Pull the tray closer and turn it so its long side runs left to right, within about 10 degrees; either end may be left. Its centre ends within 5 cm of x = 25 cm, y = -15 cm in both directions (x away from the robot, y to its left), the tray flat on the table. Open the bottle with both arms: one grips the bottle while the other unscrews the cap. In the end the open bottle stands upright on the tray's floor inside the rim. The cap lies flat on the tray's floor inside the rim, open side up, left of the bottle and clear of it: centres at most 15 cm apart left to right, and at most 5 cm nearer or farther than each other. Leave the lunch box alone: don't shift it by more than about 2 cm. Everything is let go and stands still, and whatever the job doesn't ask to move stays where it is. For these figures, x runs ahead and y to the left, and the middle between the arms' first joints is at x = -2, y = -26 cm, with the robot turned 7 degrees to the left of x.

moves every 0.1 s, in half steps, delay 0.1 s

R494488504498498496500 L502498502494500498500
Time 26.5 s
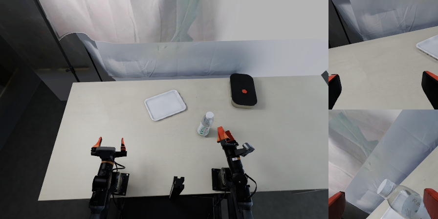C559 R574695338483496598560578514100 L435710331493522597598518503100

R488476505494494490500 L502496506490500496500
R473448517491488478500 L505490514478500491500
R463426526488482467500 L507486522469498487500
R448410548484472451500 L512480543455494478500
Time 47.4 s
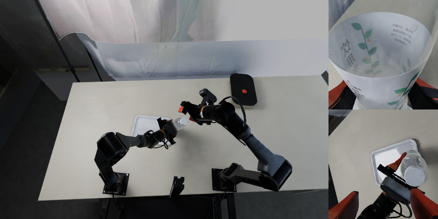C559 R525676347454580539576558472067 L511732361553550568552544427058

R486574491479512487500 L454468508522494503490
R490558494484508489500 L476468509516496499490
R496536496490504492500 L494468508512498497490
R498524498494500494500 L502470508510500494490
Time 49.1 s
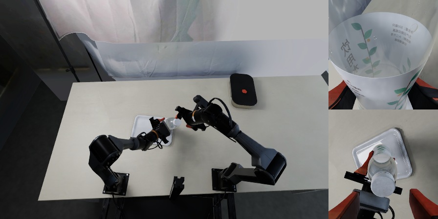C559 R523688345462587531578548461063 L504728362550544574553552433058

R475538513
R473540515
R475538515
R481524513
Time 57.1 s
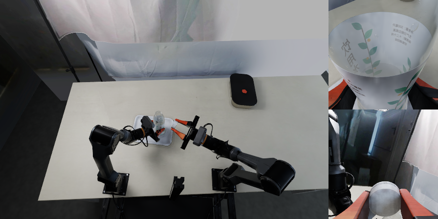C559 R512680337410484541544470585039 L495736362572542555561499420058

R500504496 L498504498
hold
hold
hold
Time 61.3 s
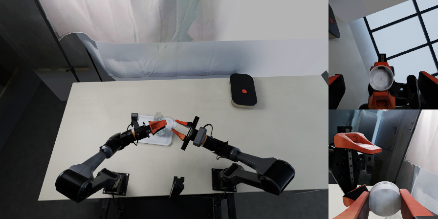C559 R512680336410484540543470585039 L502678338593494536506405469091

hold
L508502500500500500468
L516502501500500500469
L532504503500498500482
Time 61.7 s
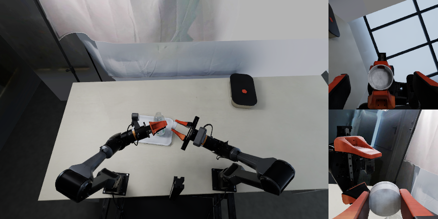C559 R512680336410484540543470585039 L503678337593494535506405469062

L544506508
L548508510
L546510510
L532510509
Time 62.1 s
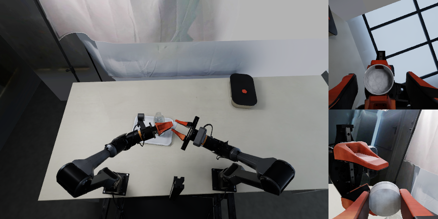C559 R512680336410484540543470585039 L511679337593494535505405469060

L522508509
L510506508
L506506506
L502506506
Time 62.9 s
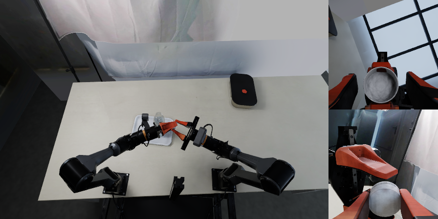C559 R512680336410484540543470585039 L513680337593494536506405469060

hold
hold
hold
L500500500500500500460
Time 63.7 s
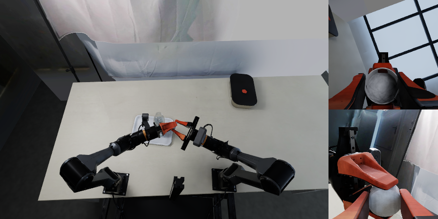C559 R512680336410484540543470585039 L513680338593494536506405469038

L500500500500500500462
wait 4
R500500500500500500537
R500500500500500500537
R500500500500500500531
R500500500500500500510
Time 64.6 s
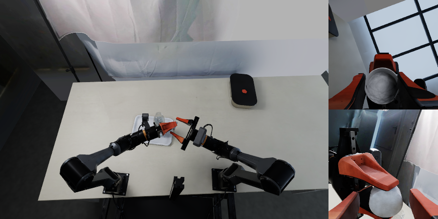C559 R512680336410484540543470585074 L514680338593495537507405469038

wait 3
R508502496 L492500504
R516502495 L484498507
R537504490500502500500 L461512510506502510490
R553502486502504500500 L443528511511504519490
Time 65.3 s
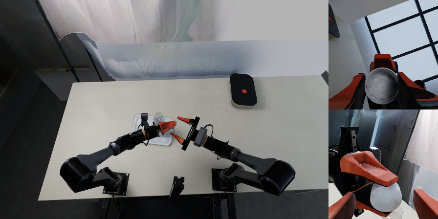C559 R515681336410485541544471585075 L511680340592496538508405469038

R562498497504516500500 L428562507518506537490
R566494509506524498500 L418590500524508551490
R573490525504536498500 L412610498527508561490
R576494538502542498500 L410618496529508567490
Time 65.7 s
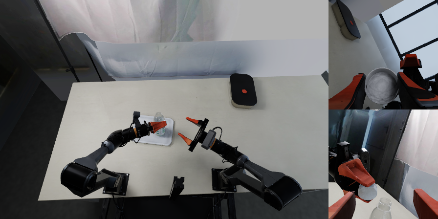C559 R525679337416482551554469578075 L497693343592515537531415458038

R582496540498546500500 L416620504531508568490
R588498540498550502500 L419620512531508568490
R588500534496548502500 L430622533531506568490
R589502528496546502500 L438624551529504569490
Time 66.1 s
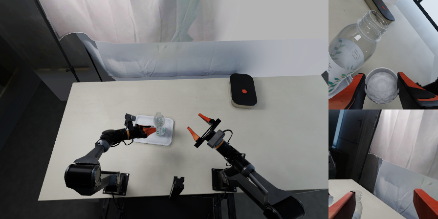C559 R539678342431481570572470562075 L484711346583541539556440443038

R571504519496536502500 L445624567531504570490
R553508513496528502500 L448620580533504570490
R532506507496516502500 L454616578531504566490
R518504505498510500500 L456610574529502559490
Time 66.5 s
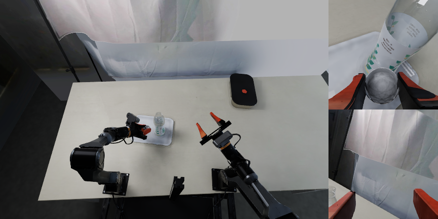C559 R548677344444480581582472550075 L476732357564562545571476434038

R508504502 L465594554522502545490
R504504502 L474582537514502533490
R504504500 L487558519509500518490
L494542510506500510490
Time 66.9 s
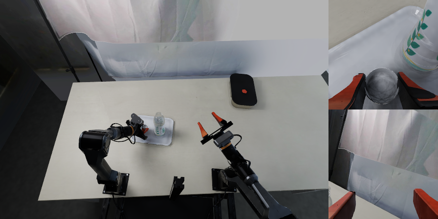C559 R549677345446480582583473549075 L471747364550570551573497431038

L498524504
L500516498
L502508494
L502504494
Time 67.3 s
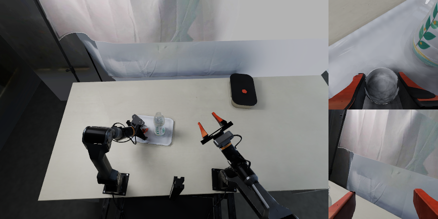C559 R549678345446481582583473548075 L470750365548570552573501432038

L502502492
L502502492
L502502492
L502502494
L502502496
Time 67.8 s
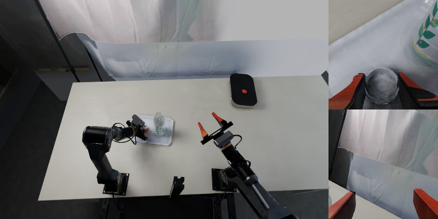C559 R549678344446481582583473549075 L471750365549570552573500432038

hold
hold
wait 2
L500500500498500500524
L500500500500500500524
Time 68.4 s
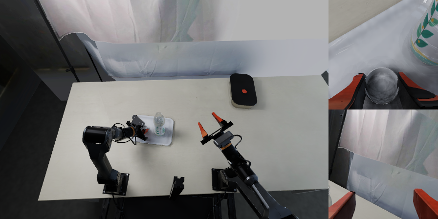C559 R549678344446481582583473549075 L471750365549570552573500431042

L500500500500500500520
hold
hold
hold
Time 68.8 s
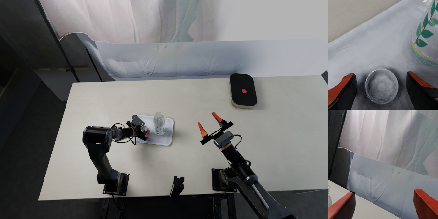C559 R549678344446481582583473549075 L471750365549570552573500431061

hold
L498496498
L498490496
L490472492502498498500
L483456487
L467440484510490492500
L455432482515484489500
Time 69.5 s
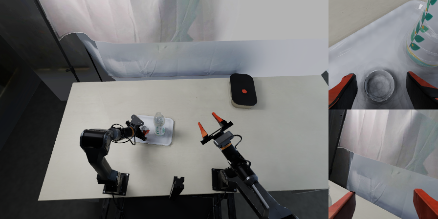C559 R549678344446481582583473548075 L469744363550568553573499432061

L449426482523478483500
L449424486527476479500
L459438488523480483500
L468452495521484487500
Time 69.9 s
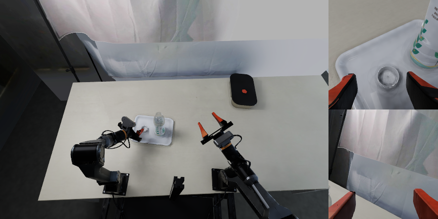C559 R549678344446481582583473548075 L461733359549556567581499442061

L482470499512492493500
L490482502508496498500
L494488504
L494492502
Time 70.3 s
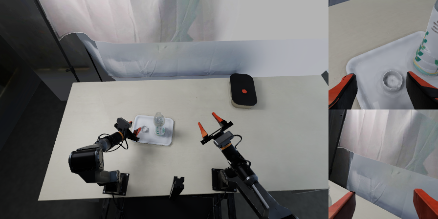C559 R549678344446481582583473548075 L460730359548552571583499444061

L494494502
L496496502
L498496502
hold
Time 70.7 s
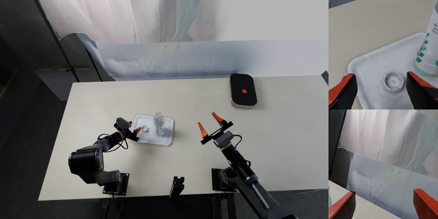C559 R549678344446481582583473548075 L459730359548551571583499445061

hold
hold
hold
hold
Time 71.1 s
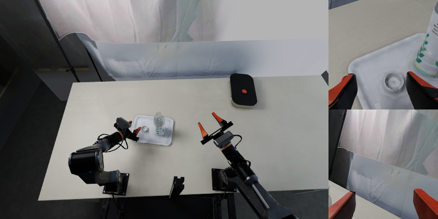C559 R549678344446481582583473548075 L459730359548551571583500445061

hold
hold
hold
hold
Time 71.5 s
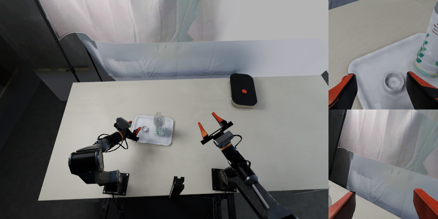C559 R549678344446481582583473548075 L459730359548551571583500444061

hold
hold
hold
hold
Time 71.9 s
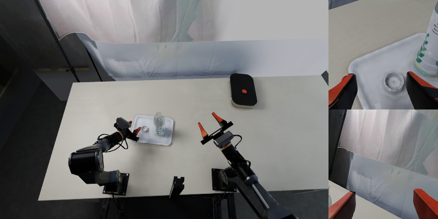C559 R549678344446481582583473548075 L459730359548551572583500445061

hold
hold
hold
hold
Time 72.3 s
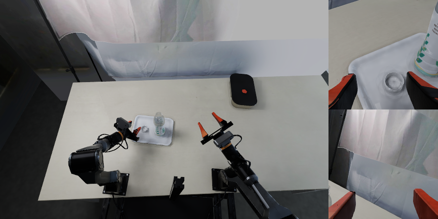C559 R549678344446481582583473548075 L459730359548551572583500445061

done
